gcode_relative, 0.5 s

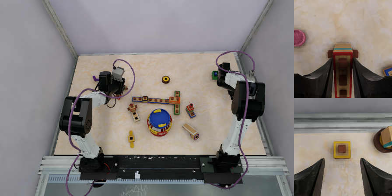R 388 -479 51, 0 -86 -50, -100 0 0, 62. L 447 220 53, 75 -34 -56, -41 -91 0, 31. Camera -157 25 959, 50 4 -87, 1 -100 -4

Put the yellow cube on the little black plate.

T1 G91 G1 X0.0 Y0.0 Z0.0 A0.0 B0.0 C0.0 S62.6
T2 G91 G1 X0.0 Y0.7 Z0.1 A0.2 B0.0 C0.1 S17.2
